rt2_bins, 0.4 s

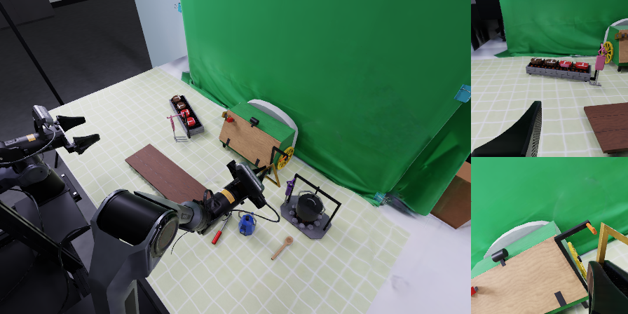R 476 -181 148, 100 5 -8, 0 -87 -49, 5. L 181 297 168, 98 1 -19, 1 -100 -3, 100. Camera 125 -444 698, 45 48 -75, 74 -68 0

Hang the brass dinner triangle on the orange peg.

0 136 128 127 128 127 127 255 128 128 128 128 128 128 0
